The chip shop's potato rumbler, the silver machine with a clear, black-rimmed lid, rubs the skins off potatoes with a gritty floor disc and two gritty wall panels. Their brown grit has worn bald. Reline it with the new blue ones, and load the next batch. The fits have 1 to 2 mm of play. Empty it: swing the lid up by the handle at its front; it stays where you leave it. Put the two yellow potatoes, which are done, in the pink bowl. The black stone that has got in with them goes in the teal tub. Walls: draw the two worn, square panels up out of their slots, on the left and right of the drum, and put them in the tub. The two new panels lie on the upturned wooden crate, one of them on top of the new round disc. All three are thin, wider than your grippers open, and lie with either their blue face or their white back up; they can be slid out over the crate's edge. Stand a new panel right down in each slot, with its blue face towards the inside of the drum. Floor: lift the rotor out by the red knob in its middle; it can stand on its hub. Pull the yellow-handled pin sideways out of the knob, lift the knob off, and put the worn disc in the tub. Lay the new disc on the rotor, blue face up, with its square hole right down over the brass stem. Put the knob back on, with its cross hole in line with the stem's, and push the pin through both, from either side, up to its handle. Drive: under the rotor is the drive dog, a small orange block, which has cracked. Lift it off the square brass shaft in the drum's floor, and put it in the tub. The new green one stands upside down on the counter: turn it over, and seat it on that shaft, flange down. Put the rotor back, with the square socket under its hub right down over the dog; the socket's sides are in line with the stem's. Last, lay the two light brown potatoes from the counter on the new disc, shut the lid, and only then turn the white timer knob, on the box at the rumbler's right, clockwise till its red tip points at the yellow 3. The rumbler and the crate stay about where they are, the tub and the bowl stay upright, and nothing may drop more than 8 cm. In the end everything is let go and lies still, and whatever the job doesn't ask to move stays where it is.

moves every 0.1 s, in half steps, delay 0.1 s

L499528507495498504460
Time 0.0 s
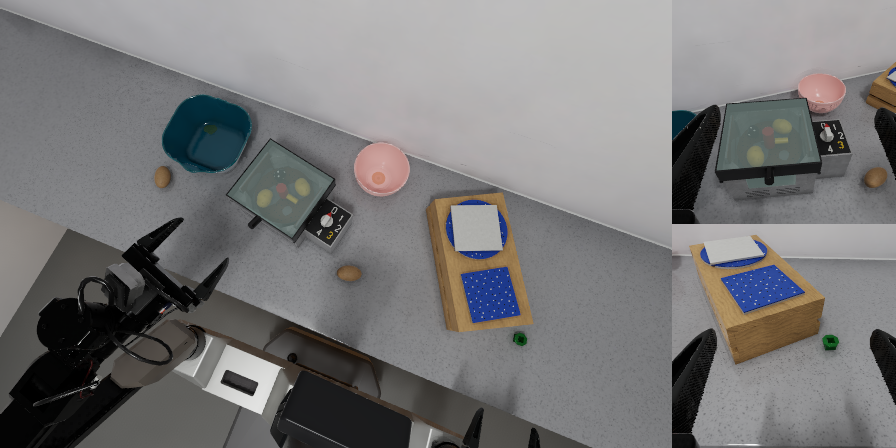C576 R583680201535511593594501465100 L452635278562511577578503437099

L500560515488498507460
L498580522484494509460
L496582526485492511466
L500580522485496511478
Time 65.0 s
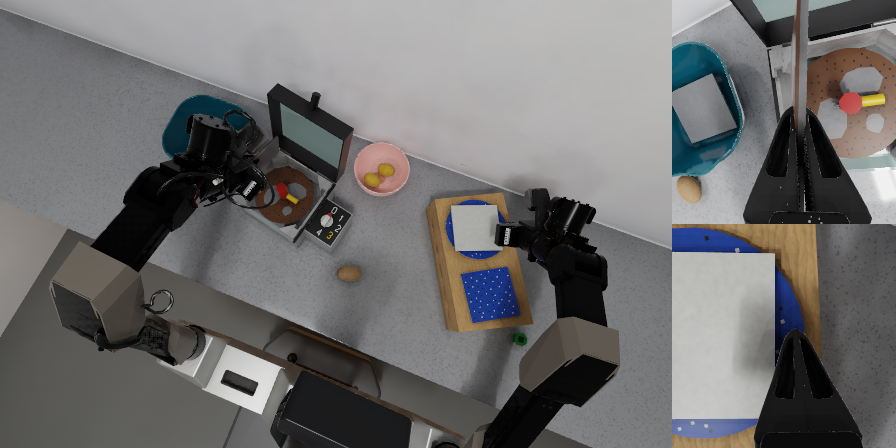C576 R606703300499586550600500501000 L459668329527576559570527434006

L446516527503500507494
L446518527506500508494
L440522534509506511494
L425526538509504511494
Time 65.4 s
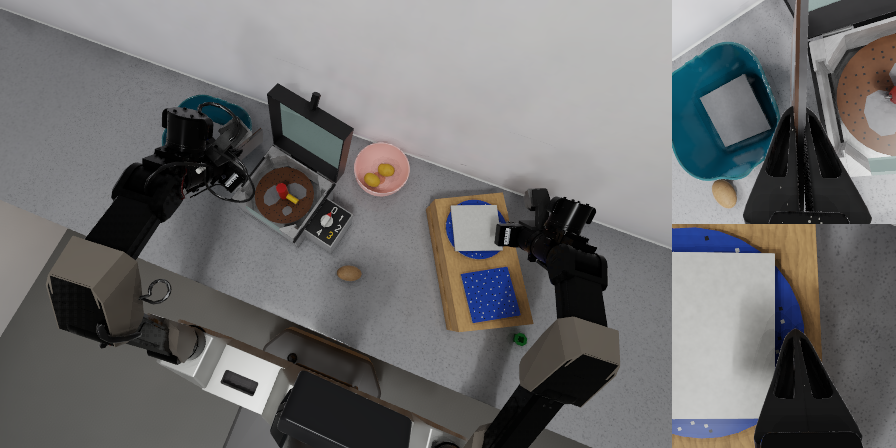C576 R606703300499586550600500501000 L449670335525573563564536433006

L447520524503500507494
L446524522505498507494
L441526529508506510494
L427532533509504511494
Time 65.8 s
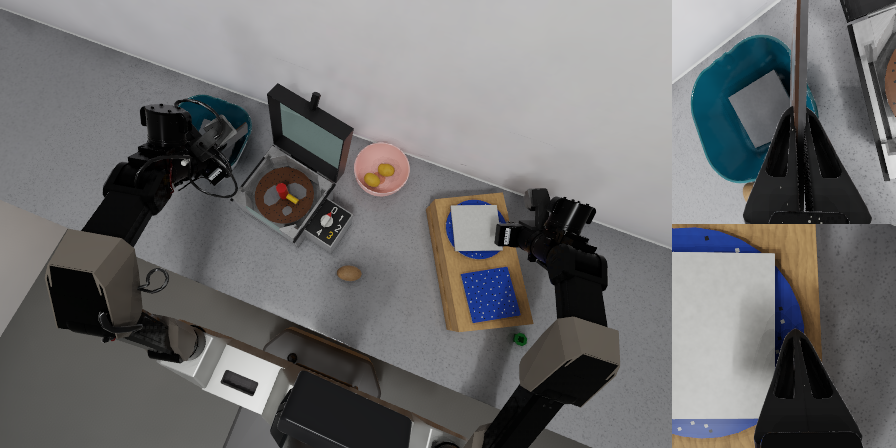C576 R606703300499586550600500501000 L439673340524570567559544433006

L446526522505500507494
L448532520504500505494
L444538526508506508494
L429542532508504510494
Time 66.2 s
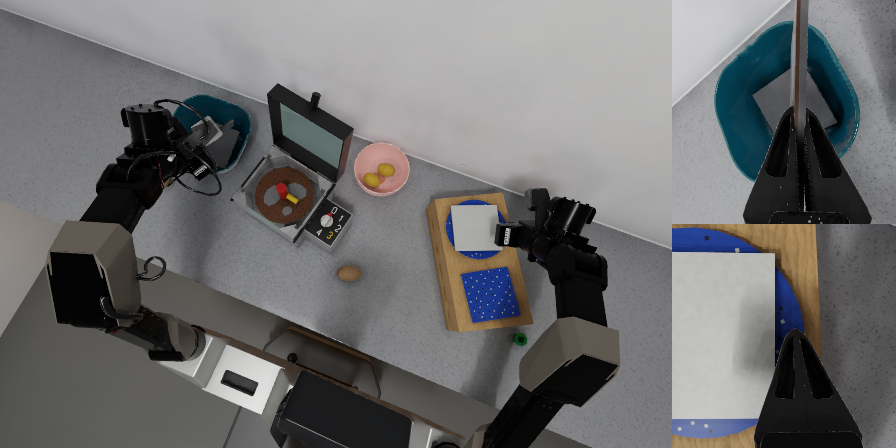C576 R606703300499586550600500501000 L430677346523566571554553434006

L449534519502500506494
L454542519502500506494
L455554523505506507494
L461544516
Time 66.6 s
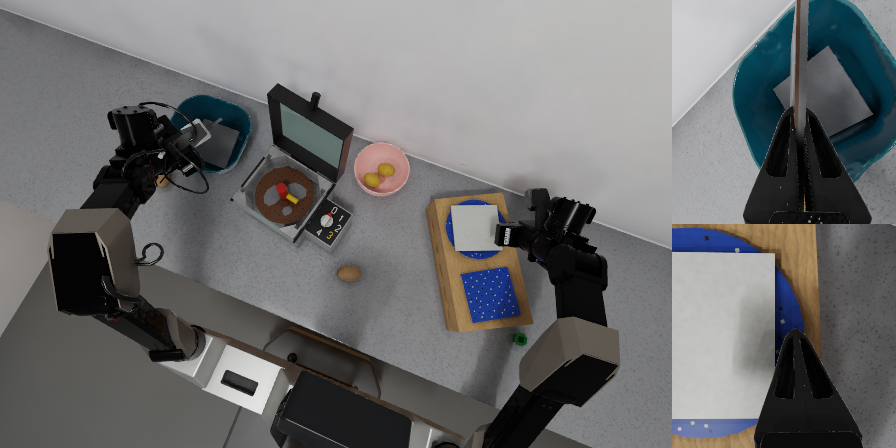C576 R606703300499586550600500501000 L422682351523562575549559436006

L474558511499498503494
L486570512
L494586511
L498592510
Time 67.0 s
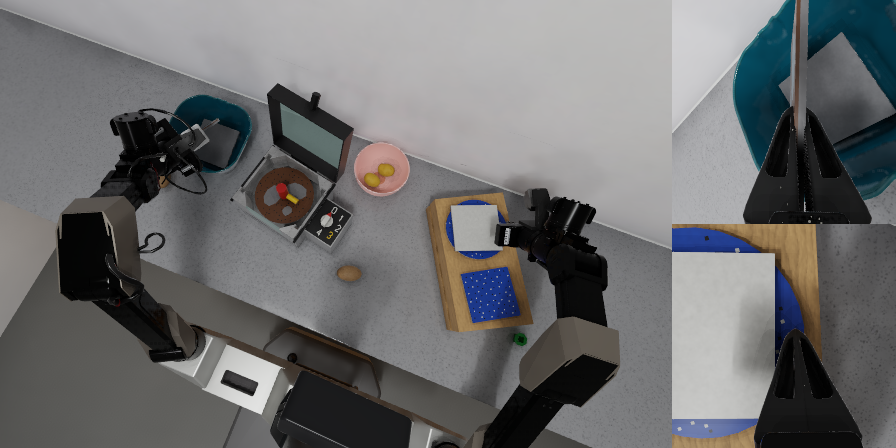C576 R606703300499586550600500501000 L418692354521561577548561438006

L500574504
L503568503494500500494
L502564506
L503544503
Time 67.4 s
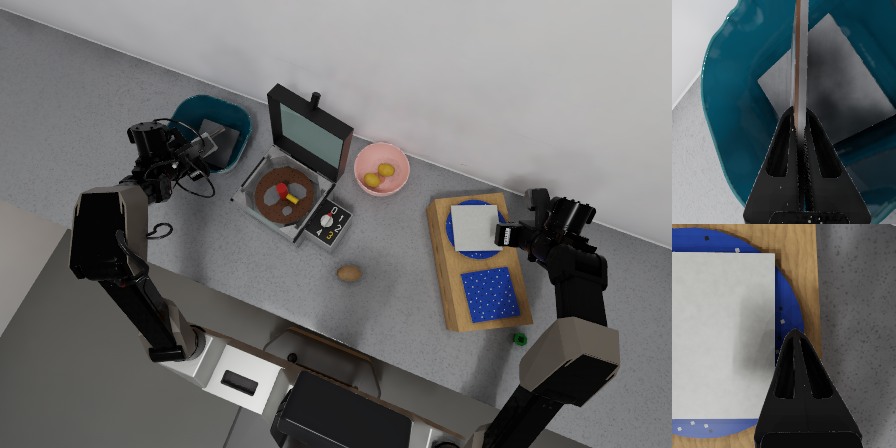C576 R606703300499586550600500501000 L418703356521561576548561437006

L500530496
L501518493495500498514
L501516493495500498513
L501516493495500498509
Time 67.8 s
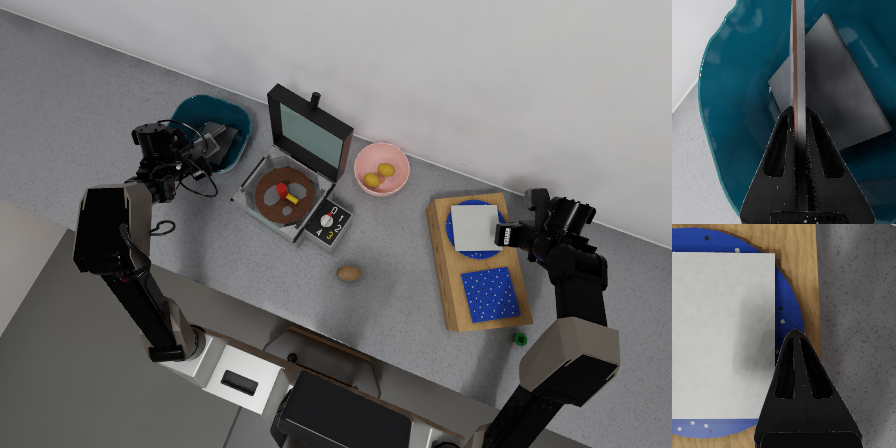C576 R606703300499586550600500501000 L418705357521561576548562438017

L500514494
L500508496
L498504496
L495488487
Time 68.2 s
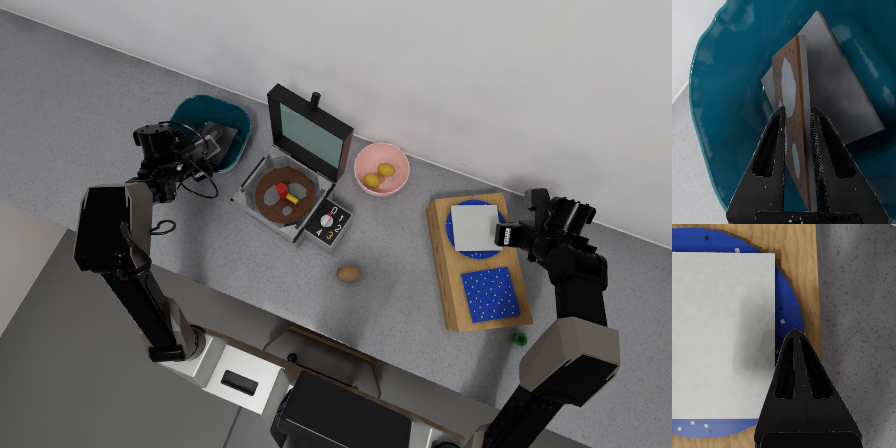C576 R606703300499586550600500501000 L418706356521562575548560437017

L492474475
L490458470
L487442473
L488444477
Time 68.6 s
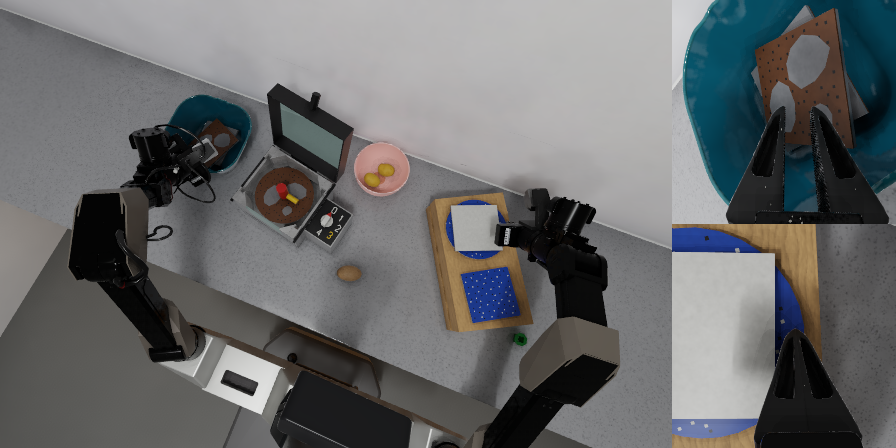C576 R606703300499586550600500501000 L418702351522564574549558435017

L490448480
L494466490
L495480498
L496490502
